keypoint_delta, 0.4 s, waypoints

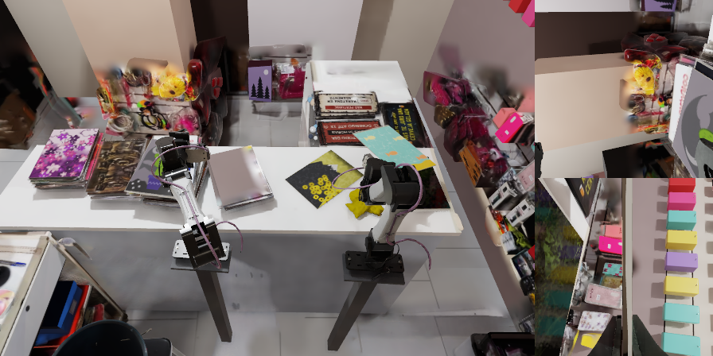R 492 1020 916, 69 16 70, 10 -99 12, 3. L -294 881 901, 4 27 96, 0 96 -27, 89. Camera 1178, 0 77 64, 100 0 0

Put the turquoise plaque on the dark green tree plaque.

R550553503549511419553521415 L474492500427536455391541485
